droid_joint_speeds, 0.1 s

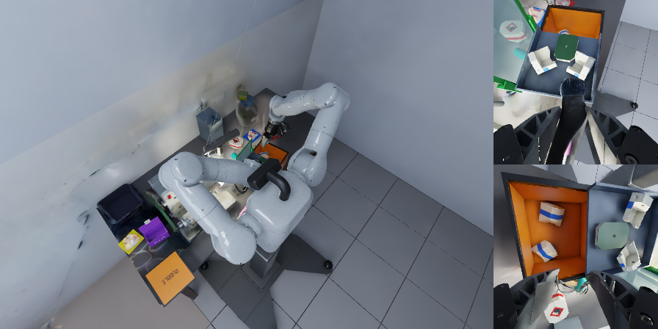R joints -112 38 74 -102 -65 -44 -31, 335 -363 179, 2 34 -94, -15 93 34, 45. L joints -39 -89 26 -129 -148 14 33, 202 -143 202, 17 -41 -90, -94 -35 -2, 33. Camera -181 348 1260, 38 -41 -83, -72 -69 1

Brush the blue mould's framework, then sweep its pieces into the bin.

[-1.08, 0.31, 0.56, 0.76, 0.46, 0.26, 0.46, 0.57, 0.15, -0.18, 0.11, 0.13, 0.10, -0.09, 0.00, 0.71]
